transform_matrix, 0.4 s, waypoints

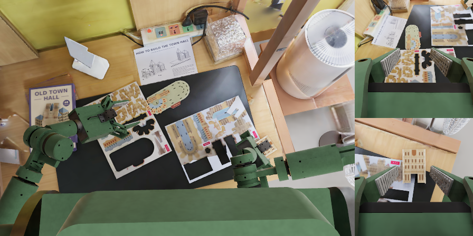R 250 -269 37, 21 -35 -91, -86 -50 0, 73. L 369 153 108, 37 -57 -73, -89 -45 -10, 69. Camera 69 10 1160, 26 -1 -97, -2 -100 0
right matrix: 0.458 -0.865 0.206 0.250 -0.789 -0.503 -0.353 -0.269 0.409 -0.001 -0.913 0.037; gripper: 0.073
left matrix: 0.273 -0.887 0.372 0.369 -0.689 -0.450 -0.568 0.153 0.671 -0.101 -0.734 0.108; gripper: 0.069

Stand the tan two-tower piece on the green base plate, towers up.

right matrix: 0.461 -0.863 0.207 0.253 -0.787 -0.505 -0.354 -0.273 0.410 0.000 -0.912 0.025; gripper: 0.075
left matrix: 0.272 -0.888 0.372 0.369 -0.690 -0.449 -0.568 0.153 0.671 -0.102 -0.734 0.108; gripper: 0.071
